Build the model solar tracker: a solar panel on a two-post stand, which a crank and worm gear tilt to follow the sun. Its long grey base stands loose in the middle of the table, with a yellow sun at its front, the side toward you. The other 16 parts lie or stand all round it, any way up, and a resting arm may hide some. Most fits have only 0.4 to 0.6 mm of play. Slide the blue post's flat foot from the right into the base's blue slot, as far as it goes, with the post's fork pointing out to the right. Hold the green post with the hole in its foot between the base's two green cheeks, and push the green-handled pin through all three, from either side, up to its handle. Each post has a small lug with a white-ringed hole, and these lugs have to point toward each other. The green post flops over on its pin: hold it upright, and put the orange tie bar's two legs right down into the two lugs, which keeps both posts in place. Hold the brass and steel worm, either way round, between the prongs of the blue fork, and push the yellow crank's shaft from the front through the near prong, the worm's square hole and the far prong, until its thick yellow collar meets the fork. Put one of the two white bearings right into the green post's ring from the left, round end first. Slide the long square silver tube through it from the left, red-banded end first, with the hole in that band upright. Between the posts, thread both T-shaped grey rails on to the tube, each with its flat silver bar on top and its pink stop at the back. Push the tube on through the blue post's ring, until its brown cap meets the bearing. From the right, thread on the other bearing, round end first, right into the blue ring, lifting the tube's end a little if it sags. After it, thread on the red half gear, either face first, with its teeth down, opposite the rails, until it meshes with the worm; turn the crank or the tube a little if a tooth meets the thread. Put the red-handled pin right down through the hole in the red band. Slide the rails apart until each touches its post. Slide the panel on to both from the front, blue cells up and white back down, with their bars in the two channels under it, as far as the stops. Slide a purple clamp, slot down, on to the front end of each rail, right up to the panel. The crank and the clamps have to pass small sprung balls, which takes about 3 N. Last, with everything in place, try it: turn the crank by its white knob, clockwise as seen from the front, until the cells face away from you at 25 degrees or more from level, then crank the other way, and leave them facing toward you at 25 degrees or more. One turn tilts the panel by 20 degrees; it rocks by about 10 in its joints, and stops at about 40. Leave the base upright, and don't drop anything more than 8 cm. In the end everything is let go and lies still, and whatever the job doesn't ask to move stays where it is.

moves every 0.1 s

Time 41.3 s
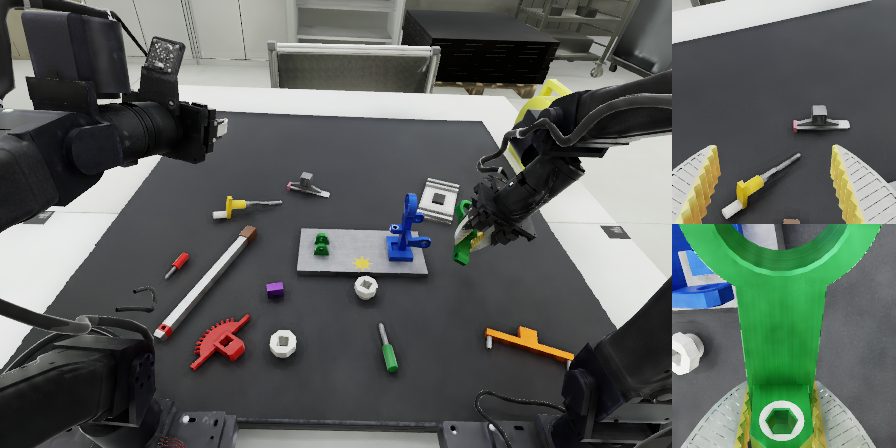C541 R559606360457590509588544482022 L459557371522533592596510474047

R466492499515485517490 L532504507490521510491
R466491497515485517490 L533504504490522510500
R467489496515484517490 L533505500491522509500
R467488495515484517490 L532505498492523508500
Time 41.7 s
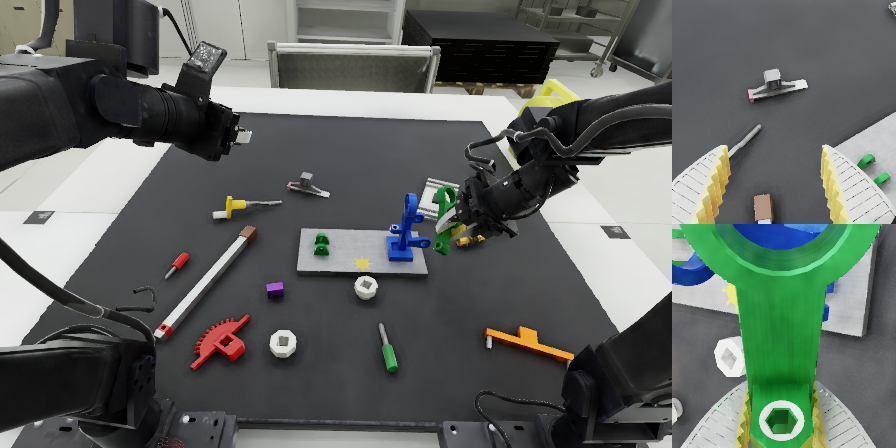C541 R549601363441578519580559506022 L469563373536553577586512451039

R468489493515484516490 L530506495492523507500
R469489491514484515490 L529507493492524506500
R471489490514485515490 L529505490493525505500
R473490489513485514490 L529506489493525504500
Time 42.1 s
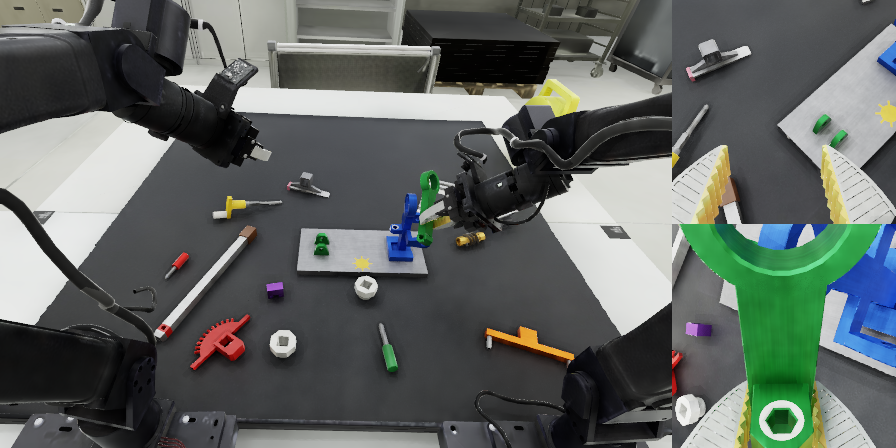C541 R542597364430568524572565525022 L476568371546565561575509434039

R473490486513485514490 L528506487493525503500
R472489485514484514490 L526506486492525501500
R472488483515484514490 L525505484492526499500
R473488481515483514490 L525504484493526498500
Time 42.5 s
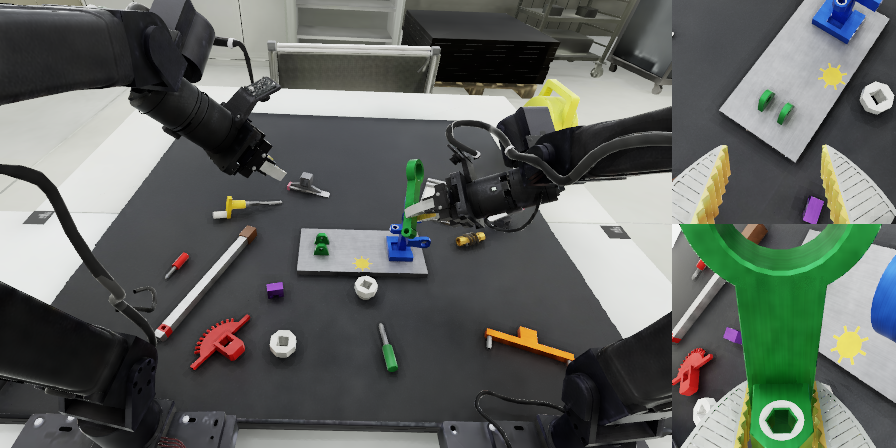C541 R533592363419553525558566549022 L483574365556575536555499417039

R473489477515483514490 L525502483493526495500
R474489475515482514490 L524500484493526493500
R474491472514482514490 L522499485493525491500
R475492471513482514490 L521498486493524489500
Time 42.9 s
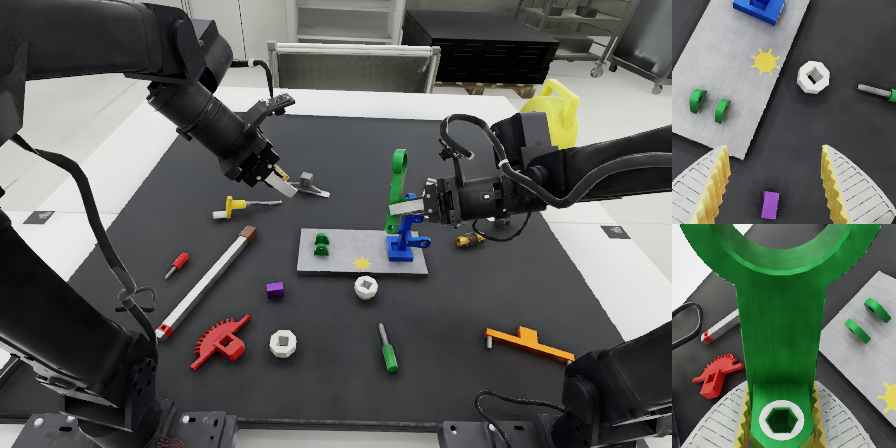C541 R525587359410537521541559570022 L488578359564576511534484407038

R475495467512482513490 L521495487493523485500
R475496465511482512490 L521493488493522483500
R474501466507485511490 L521490492493520480500
R474505468503488510490 L521488495494517477500
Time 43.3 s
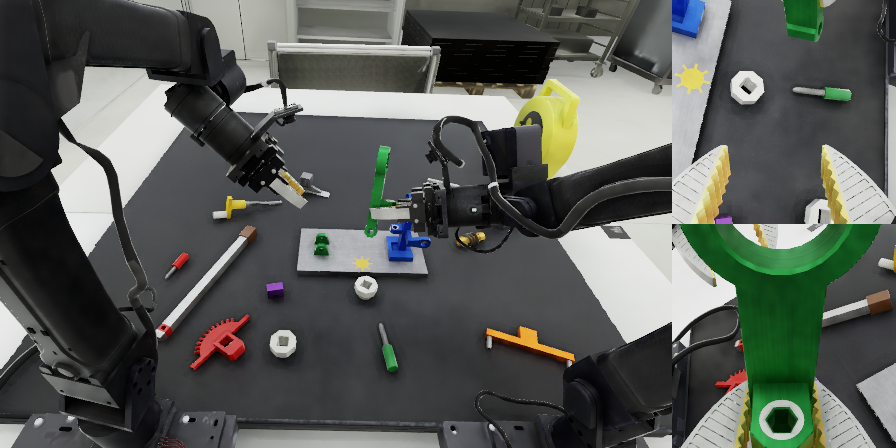C541 R516582352403521512521544587022 L494579354572567486512467406038

R484510475496493506490 L521487500495513474500
R494517483489496501490 L521486504494509473500
R500516491490498499490 L523485507494505473500
R500513493493498500490 L524486508495502474500
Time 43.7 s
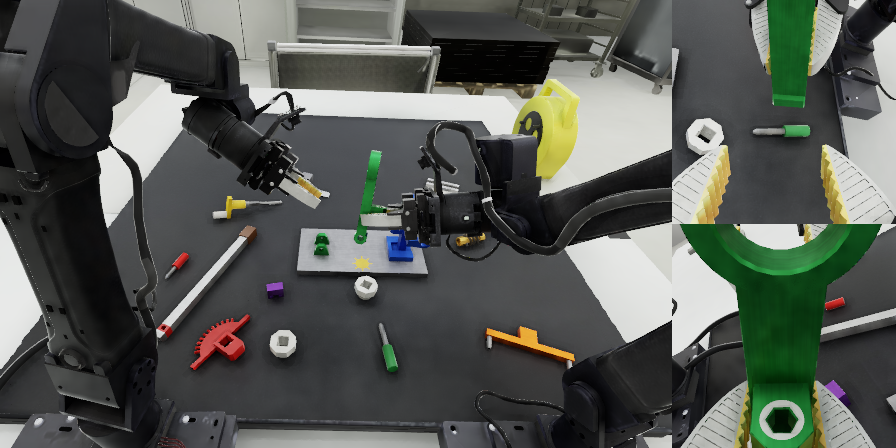C541 R514582348402518509516546587021 L499578354583548472495456410038

R500512493494498500490 L521486506496500478500
R500512493495498500490 L519487503496499484500
R500510493496499500490 L517490500496499488500
R500506495 L515493498496499491500
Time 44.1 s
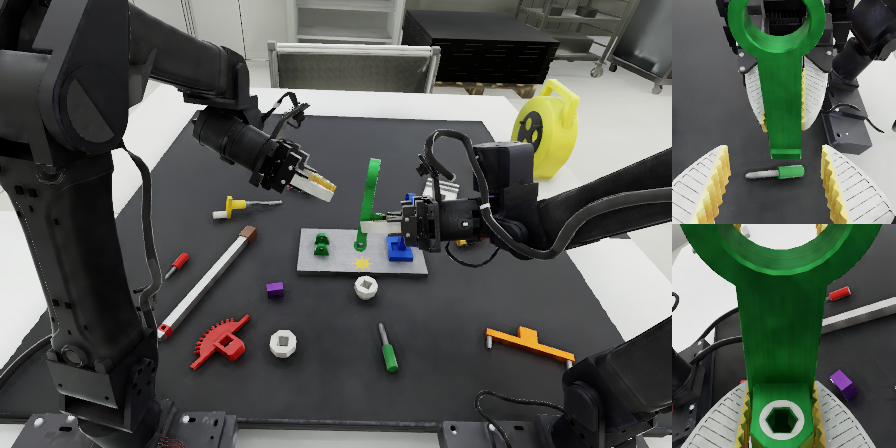C541 R514585347402519507516550585021 L504576355588536471489456411038

R500502498 L512496497494498493500
L511498495492498495500
L511497494492499495500
L510496494493499495500
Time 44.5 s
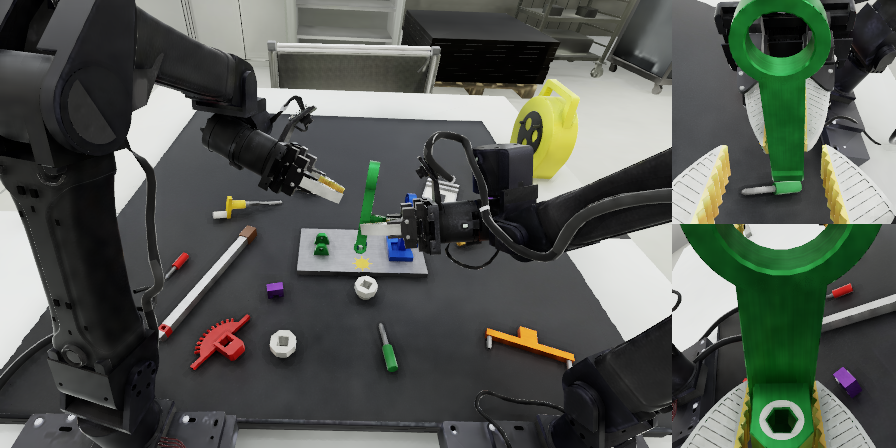C541 R514585347402519506515551585021 L507576354590533470488454412038

L507496495494499496500
L504496496495499497500
L502495497496499497500
L502495497497499497500
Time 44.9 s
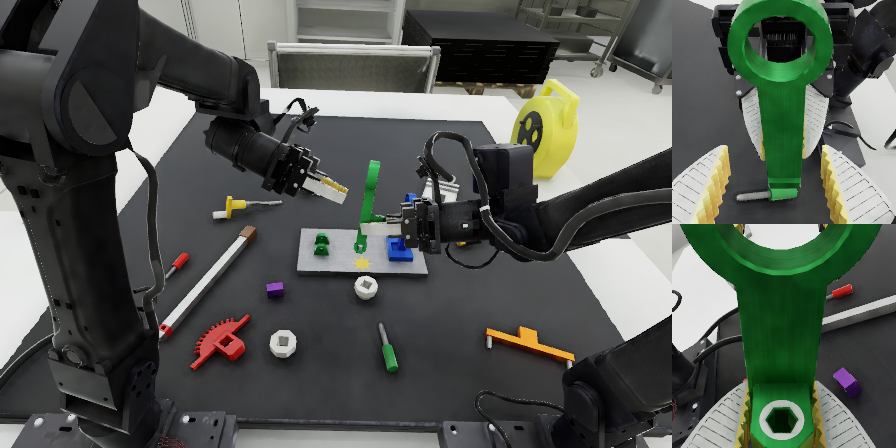C541 R514585347402519506515551585021 L508577354590532470488452413038

L502495497497499497500
L502496497497499497500
L502496497498499497500
L501496498
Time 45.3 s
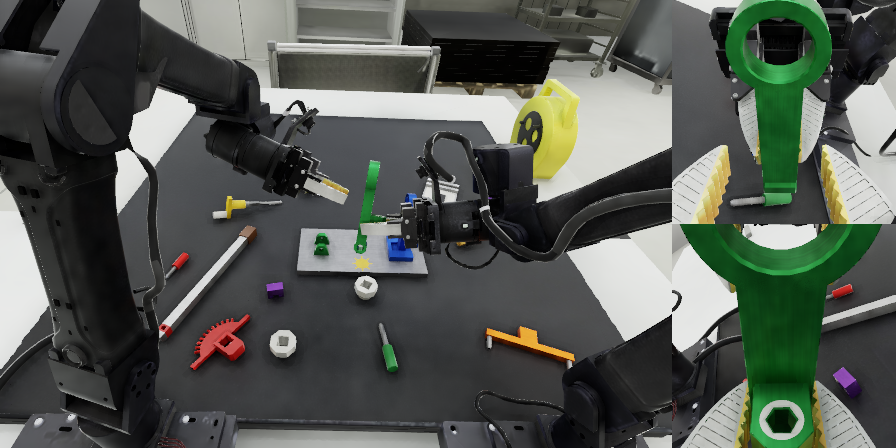C541 R514585347402519506515551585021 L508576353591529470488450414038

L501496499
L500496499
hold
hold
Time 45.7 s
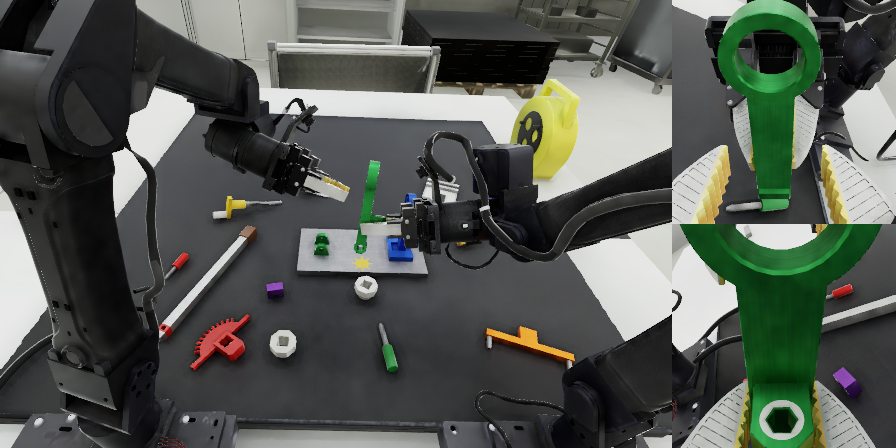C541 R514585347402519506515551585021 L509575353591528470487450414038

hold
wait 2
L508504499
L514506499500500499500
L515504496496500499500
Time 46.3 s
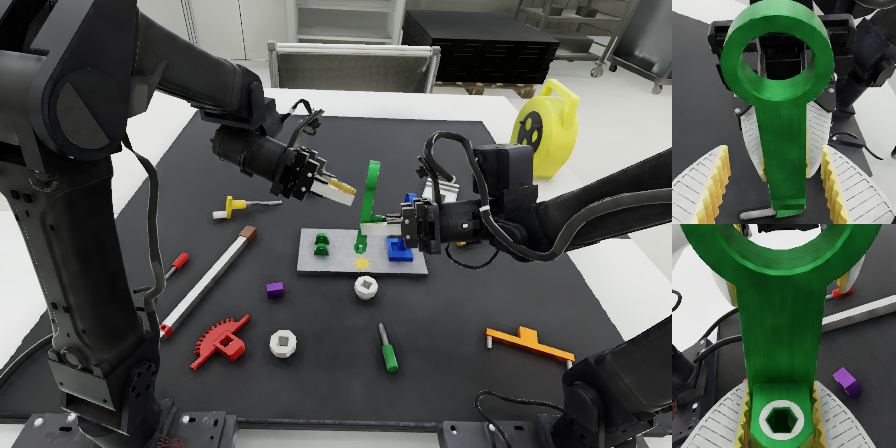C541 R514585347402519506515551585021 L512577353591528471485455412038

L512502495493499500500
L510502495494499500500
L509501495494499501500
L508501496494499501500
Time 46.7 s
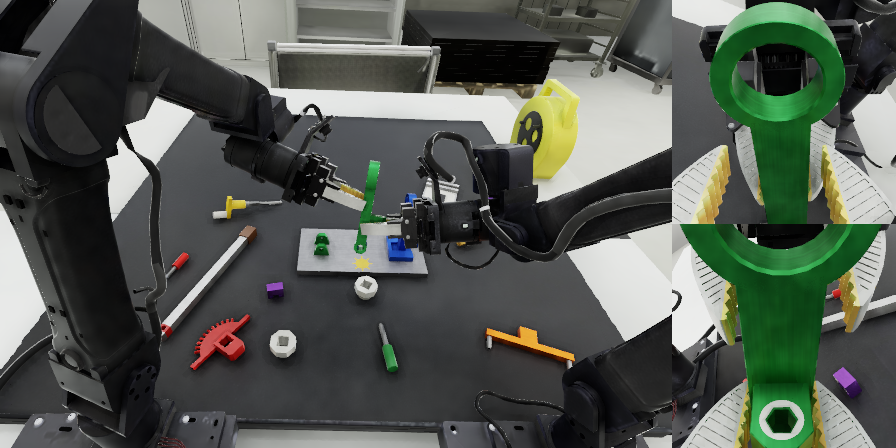C541 R514585347402519506515551585021 L515578352592527470485454412038

L507501497495499501500
L507502496495499501500
L508502496496499501500
L505501497496499502500
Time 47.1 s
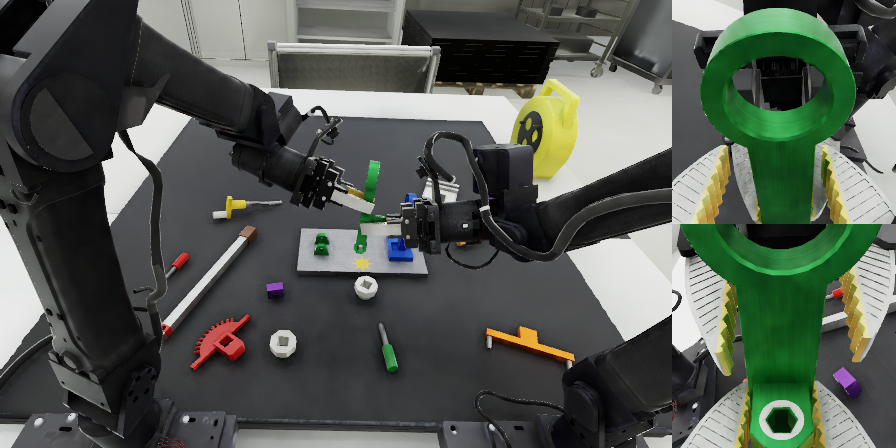C541 R514585347402519506515551585021 L518578351592526470485453413038

L502500498496499502500
L500501500497499502500
hold
hold
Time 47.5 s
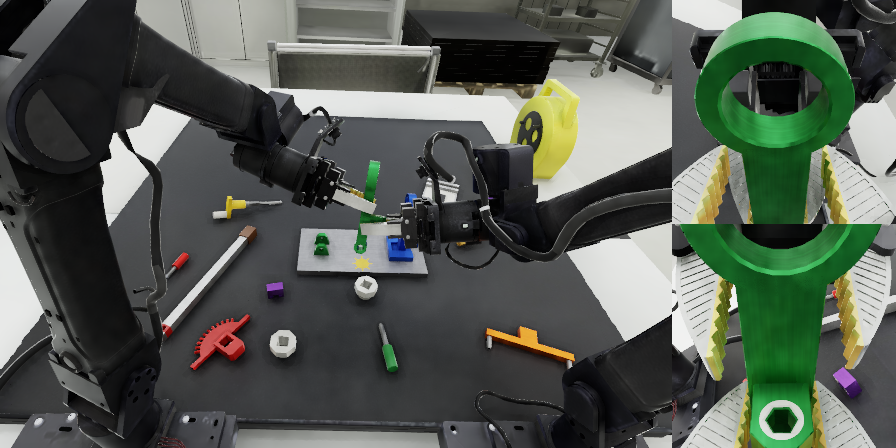C541 R514585347402519506515551585021 L518578351592526470486451414038

L500501501500500501462
L500501501500500501462
L500501501500500501479
L500501501500500501479
L500501502501500500479
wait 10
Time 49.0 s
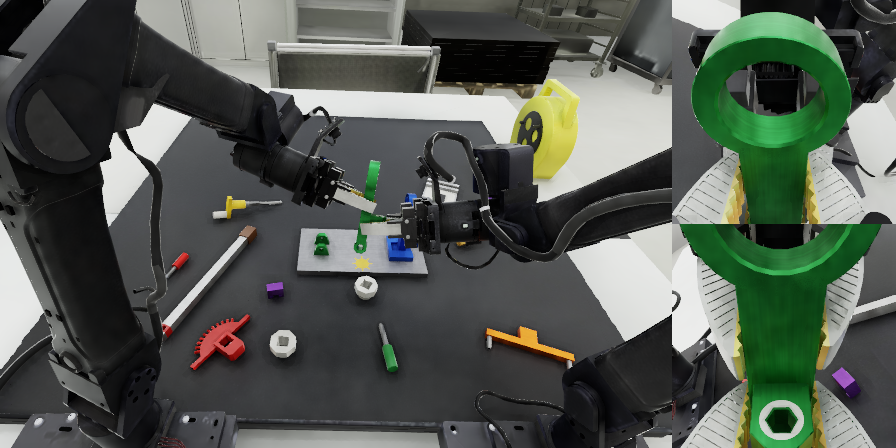C541 R514585347402519507515551585022 L518578350592526470486450414022

hold
R500500500500500500514
R500501500500500500510
R499500500500500500508
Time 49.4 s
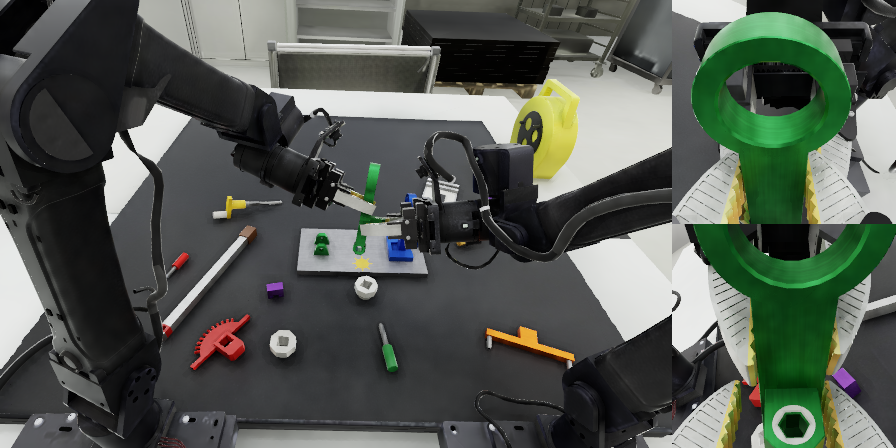C541 R514585347402519507515551585032 L518579351591528470487451414022

L501497499
R510499500 L501495499
R518498500 L501495499
R519495500 L501496499
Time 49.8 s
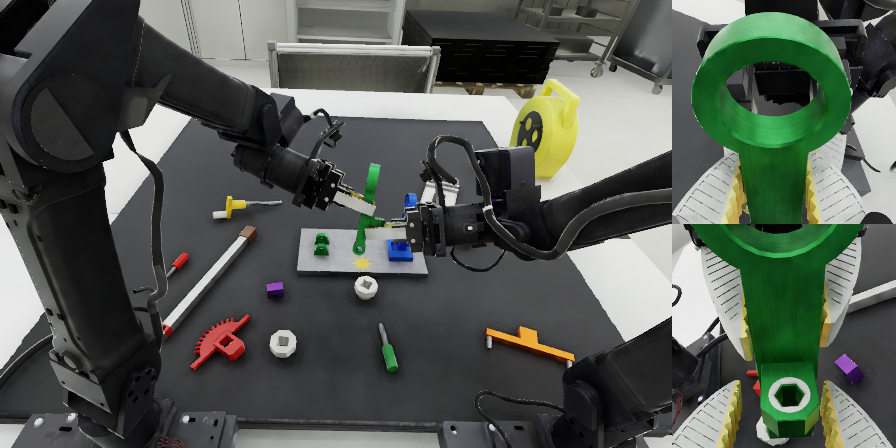C541 R516586346402520506516555582031 L518580351591528470487451414022

R518490502506500501500 L501496499
R516489502506500501500 L500496499
R515488503507500501500 L500497498
R513487504507499501500 L500497499
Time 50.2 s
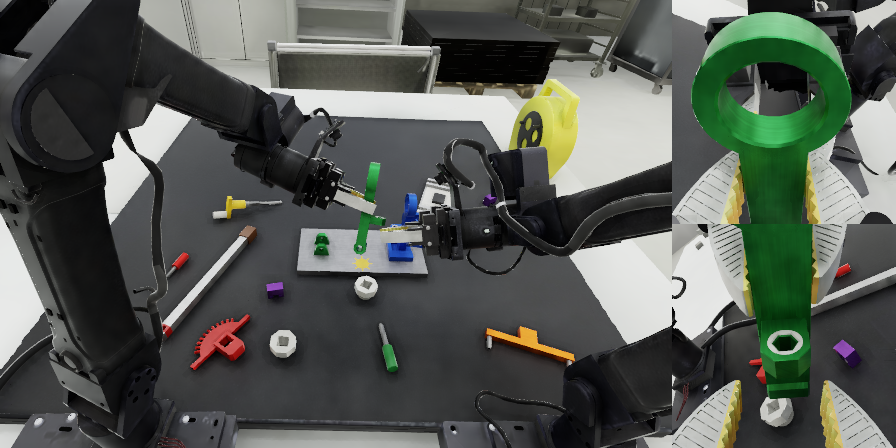C541 R521587344402521505516556581031 L519579351592527470486451414022

R512486506508499501500 L500498499
R511485508509500502500
R511484507510500502500
R510485506508500502500
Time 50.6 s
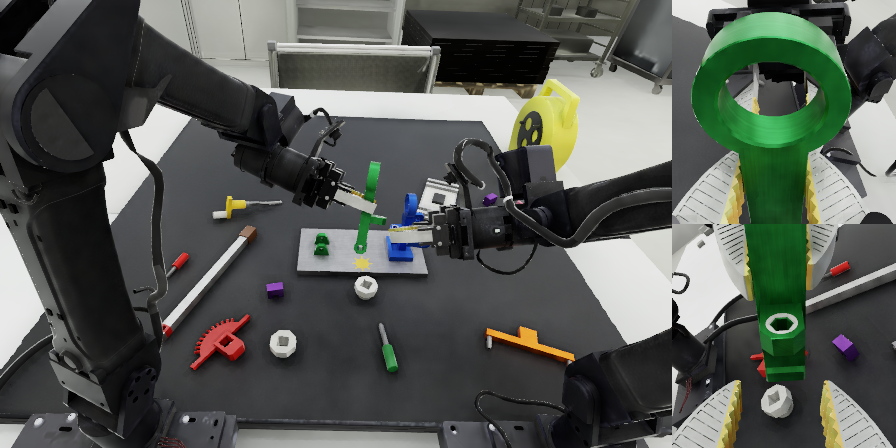C541 R524586344402521505516556581031 L519579351592526470486450414022

R508486507508500501500
R505486507508500501500
R504487507507500501500
R503488507506501501500
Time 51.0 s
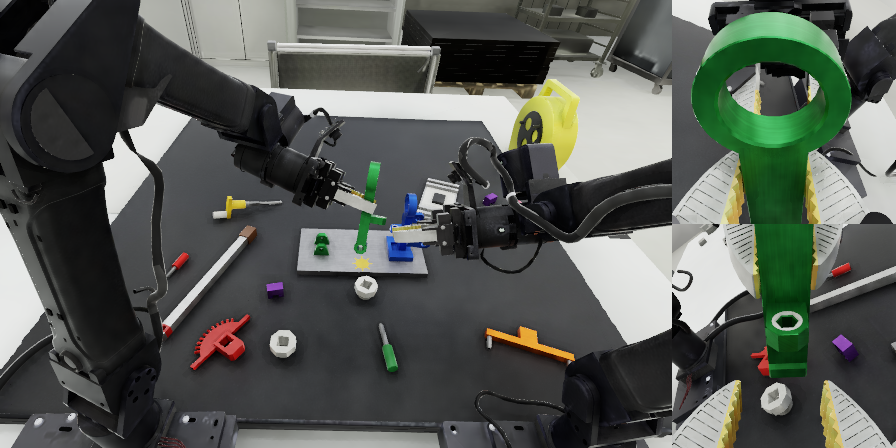C541 R525586344402520505515554583031 L519579351592526470486450414022

R503488508506501501500
R503489508505501501500
R502491506504501501500
R501495503
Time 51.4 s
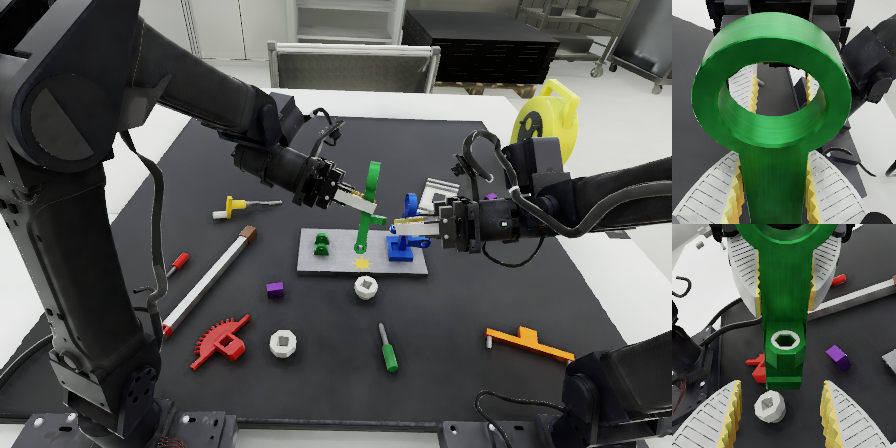C541 R526583346402519506515551585031 L519579351592526470486450414022

R501498501
hold
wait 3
L497499508503499500490
L494497516506498499490
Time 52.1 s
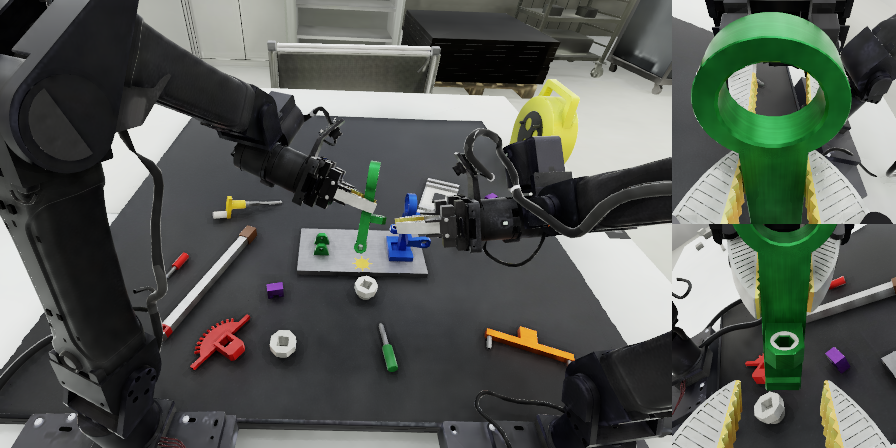C541 R526583346402519506515550585031 L518578351592526470486451414022

L490504527512496497490
L485513538517494496490
L489516529512495498490
L488525527511496500490
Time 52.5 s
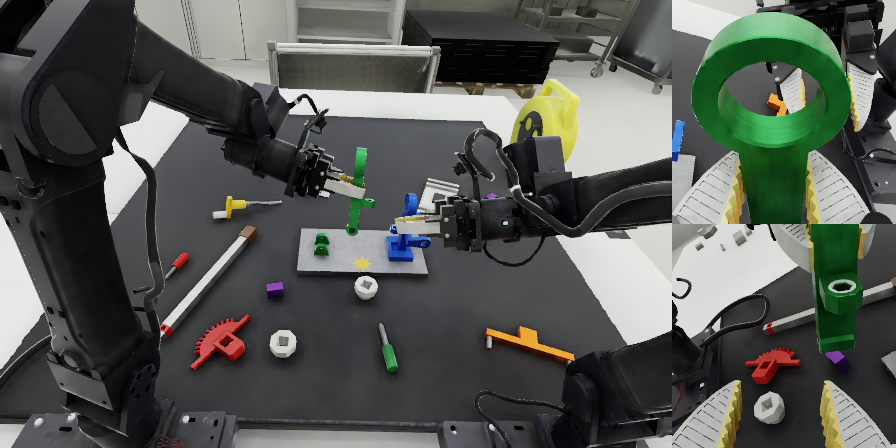C541 R526583346402519506515550585031 L515578360594525479489466407022

L486530528512495500490
L485531527510495500490
L482536525509495501490
L481541524510495502490
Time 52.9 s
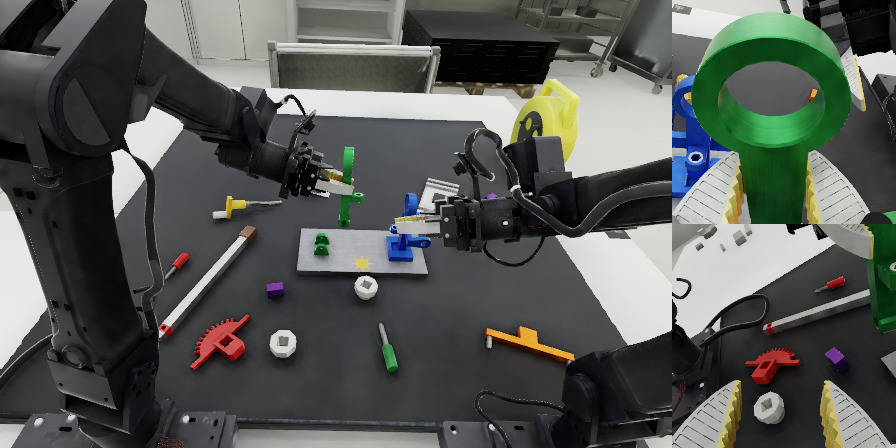C541 R526583346402519506515550585031 L511583369596525488493481402022

L482540522510495502490
L482540518508495502490
L484538514507496502490
L485537512505496502490
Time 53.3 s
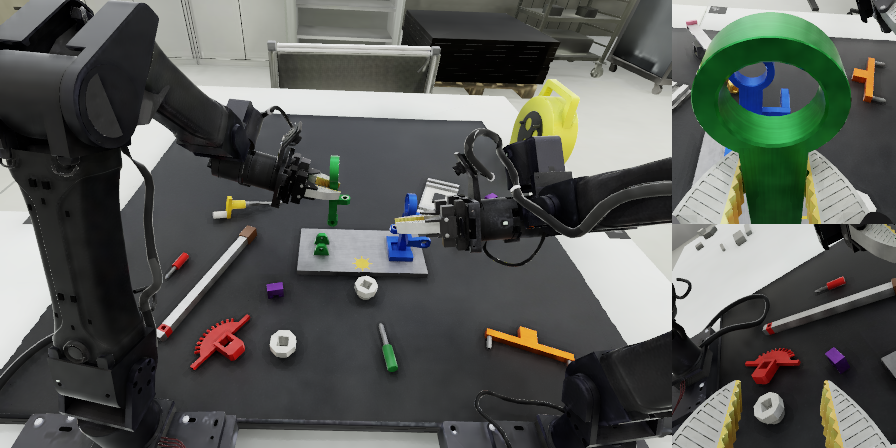C541 R526583346402519506515550585031 L506590375597525496497494400022

L487535510503496503490
L489530506501497503490
L491528504500498503490
L492528503500498502490
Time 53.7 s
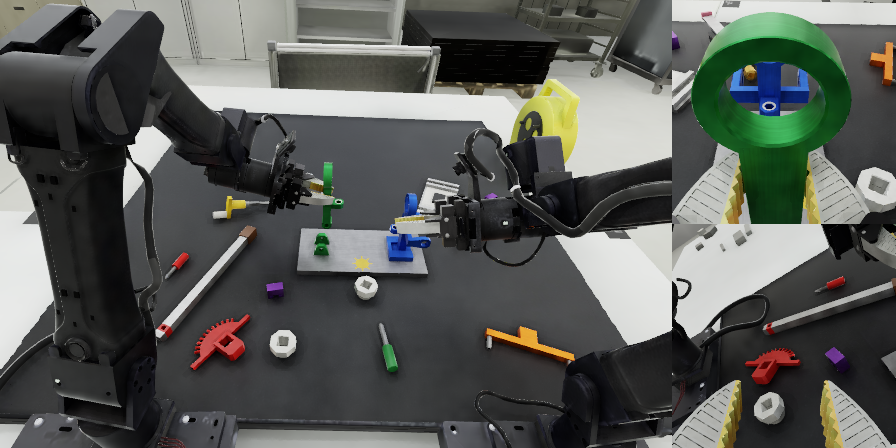C541 R526583346402519506515550585031 L504594378597526499499499400022

L493528503500498502490
L493528501498498502490
L493527501498498503490
L493527501498498503490
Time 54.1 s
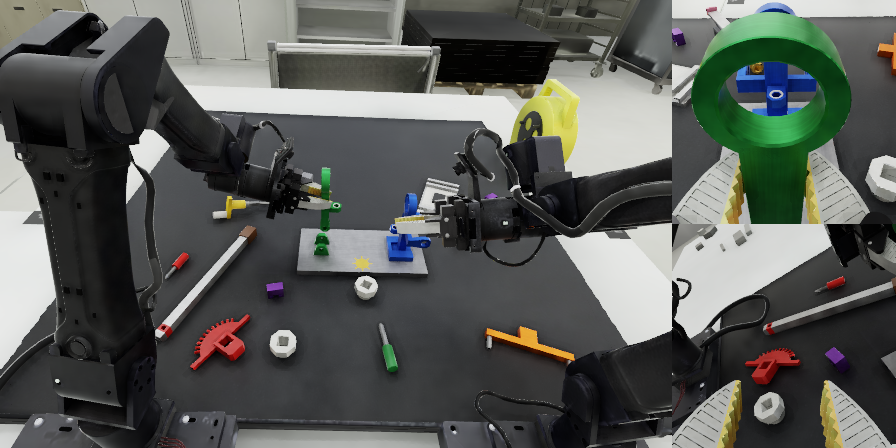C541 R526583346402519506515550585031 L503597378597526500500502400022

L493525501498498502490
L494522500498498502490
L495520499497498502490
L496519499496499502490
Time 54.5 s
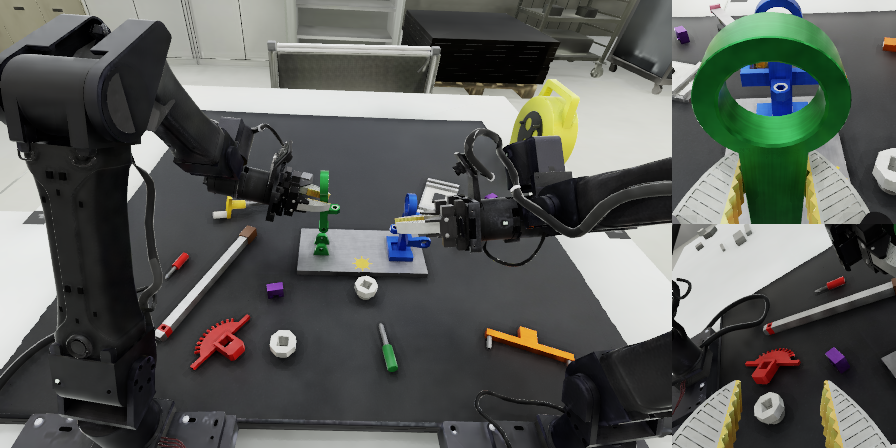C541 R526583346402519506515550585031 L502598379597525501500504400022

L496518499496499502490
L496518499496499502490
L496514499497499502490
L497509499498499502490
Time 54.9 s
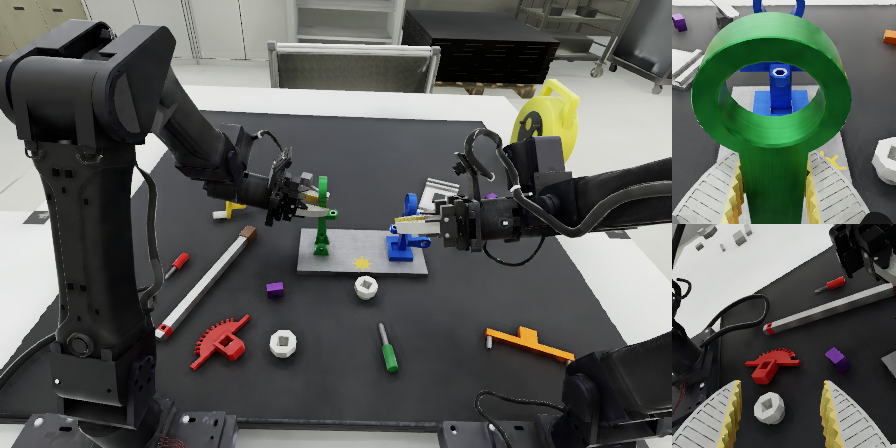C541 R526583346402519506515550585031 L502602379596527501501501400022

L499505499
L500503499
L500502499
hold
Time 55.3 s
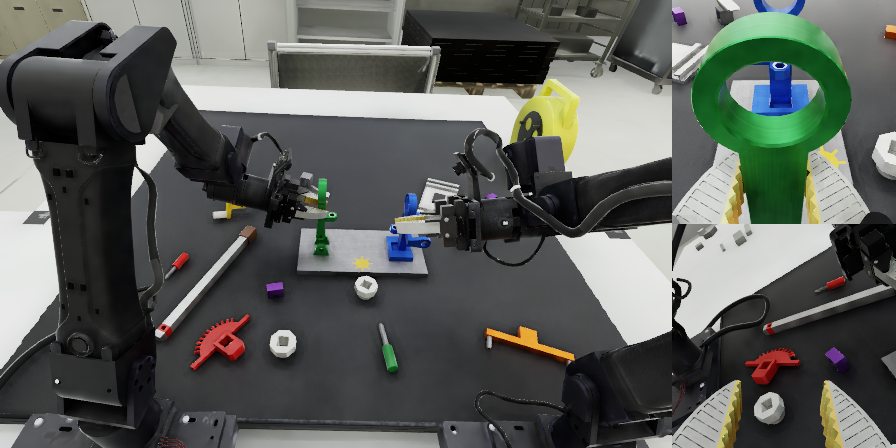C541 R526583346402519506515550585031 L501603379596528502501501400022

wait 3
L501501500
L501502500
L501503500499500499490
L501503500
L501503500
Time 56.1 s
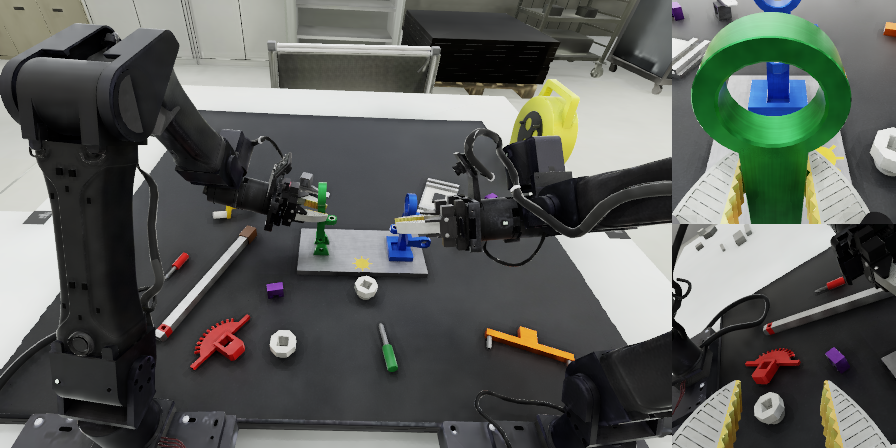C541 R526583346402519506515550585031 L501604378596528501501500400022

L501502501
L501503500
L501503500
hold
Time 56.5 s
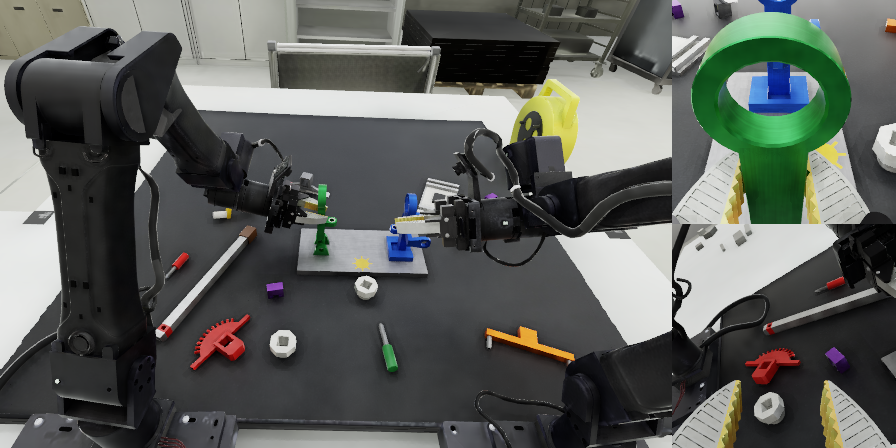C541 R526583346402519506515550585031 L501606378596528501501500400022

hold
hold
hold
hold
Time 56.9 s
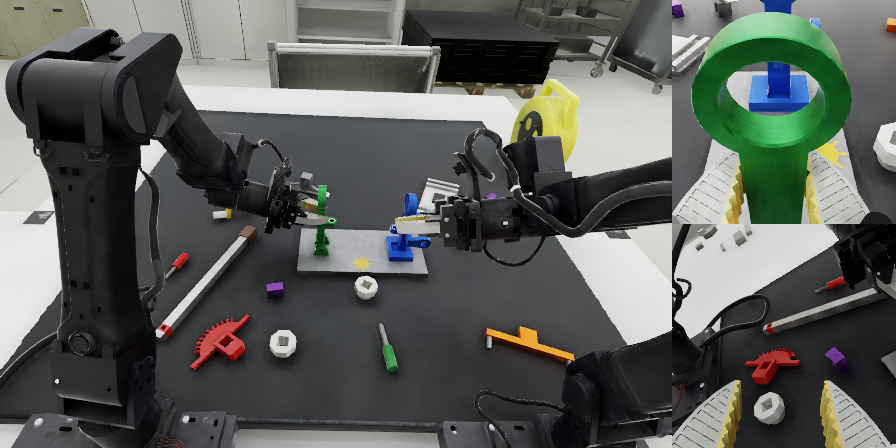C541 R526583346402519506515550585031 L501606378596528502502500400022

hold
hold
hold
hold
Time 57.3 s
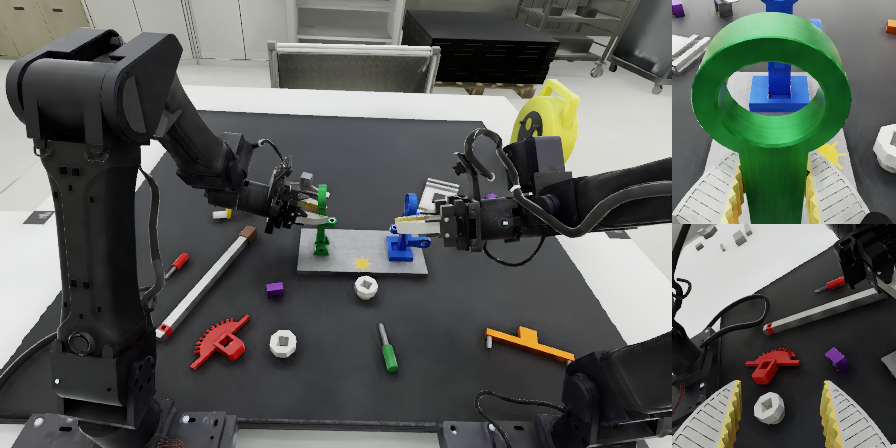C541 R526583346402519506515550585031 L501606379596527502502500400022

L501502500
L501505500500500501490
L501507500
L501508500
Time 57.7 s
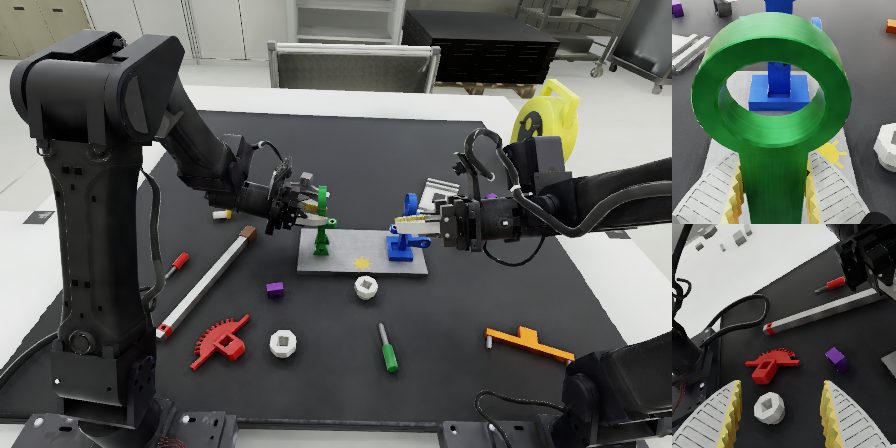C541 R526583346402519506515550585031 L501607379596527501502500400022

L500509500
L500510500
L500507501
L500505500
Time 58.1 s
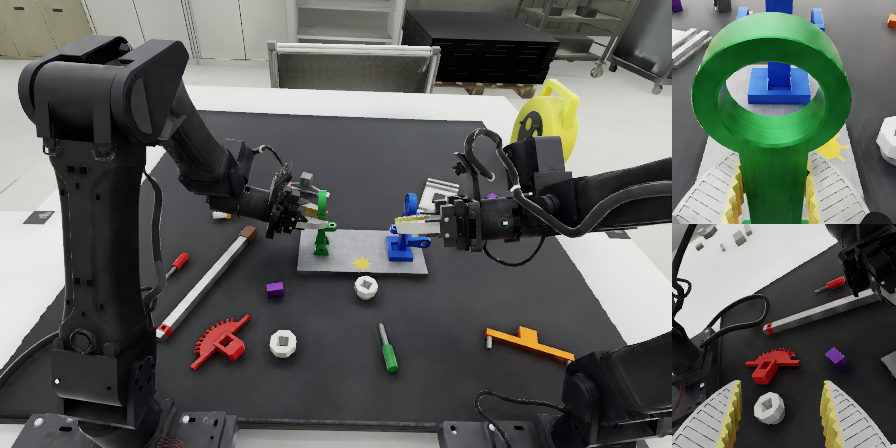C541 R526583346402519506515550585031 L501609379596527501502499400022

L500503500
L500503500
L500503500
L500503500
L500502500
L500502501
hold
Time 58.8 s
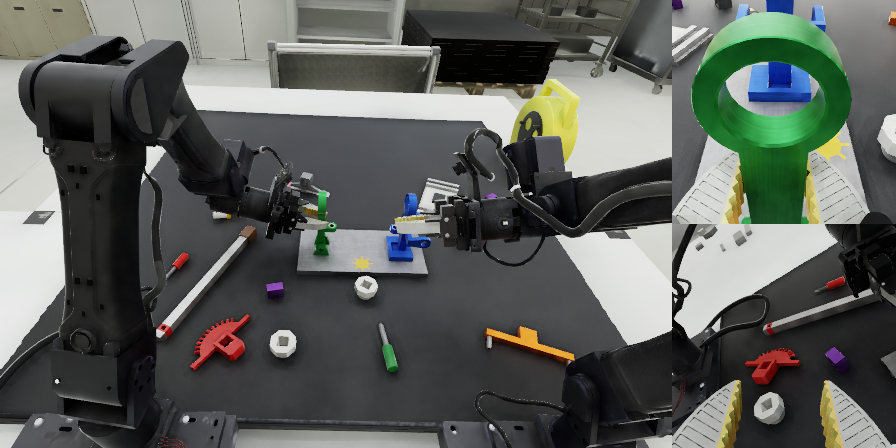C541 R526583346402519506515550585031 L501609379596528502502499400022

hold
hold
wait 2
R498503499496500497500
R497507497492500495500
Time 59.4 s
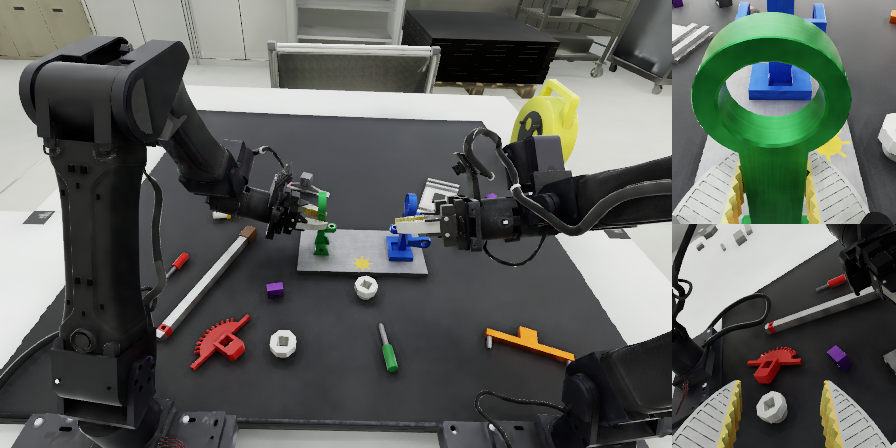C541 R526583346402519506516552584031 L501609379596528502502499400022

R493513494488500491500
R489518493486500487500
R486522490485500484505
R486525489484501483505
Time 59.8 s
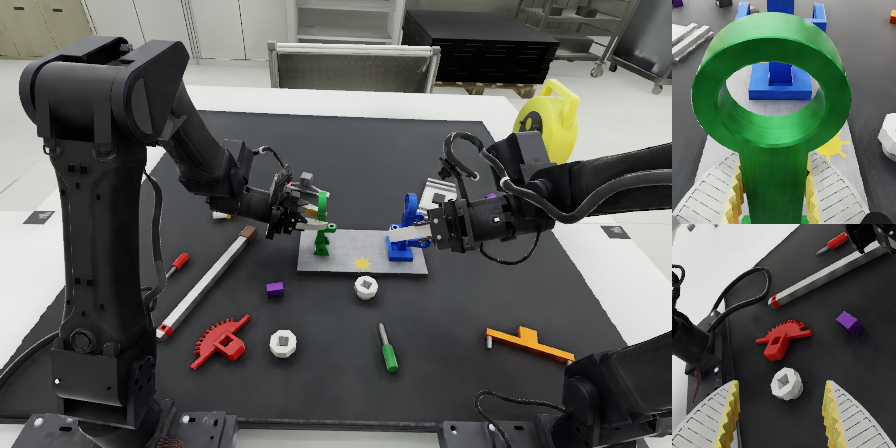C541 R523587343405532501522564574034 L501609379596528502502499400022

R487527487482503482506
R488528486481504480500
R491528485481505479500
R493528485482505478500
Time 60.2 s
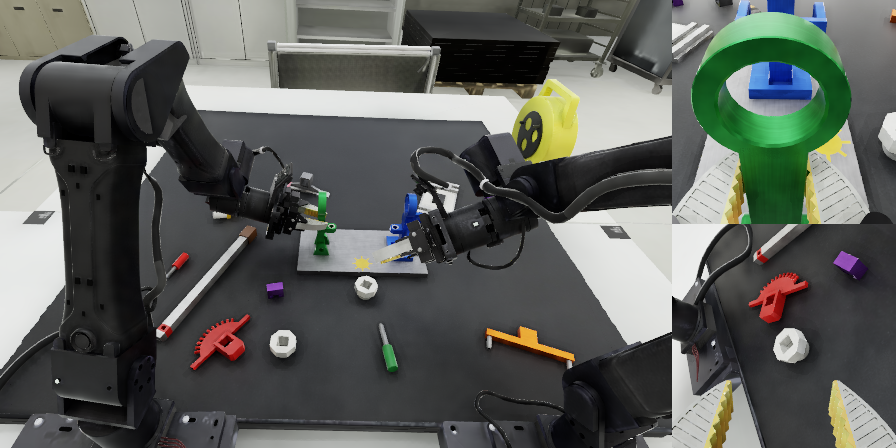C541 R519592338411546496534570563039 L501610379596528502502499400022

R495528484483506478500
R496528483484506477500
R498527482485507476500
R500527482487508475500
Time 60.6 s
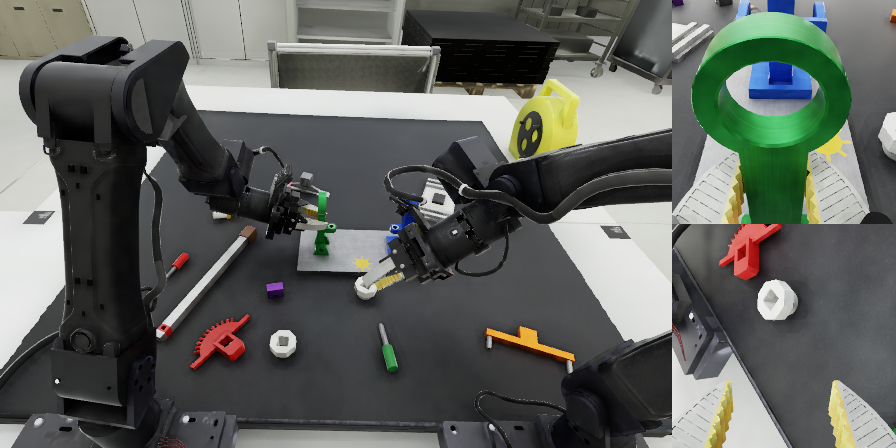C541 R517600331424564489553570548039 L501610379596528502502499400022

R502527482489509474500
R505526483490510474500
R508525484492511473500
R510524484494511473500
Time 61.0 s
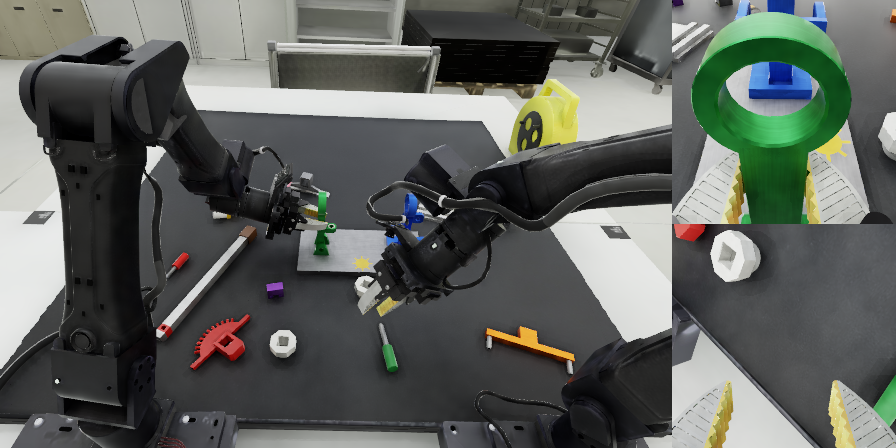C541 R517606324441580486572559537039 L501610379596528502502499400022

R511522485497512472500
R513521487499513472500
R515519490503514473500
R517518492505514473500
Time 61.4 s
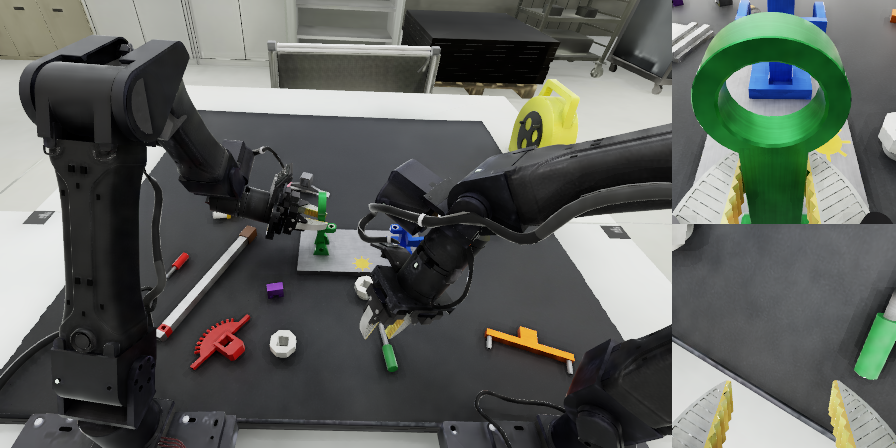C541 R520611319462592488587540528039 L501610379596528502502499400022

R519516494509515474500
R519513497511515475500
R516510501510512481500
R514508504512512484500
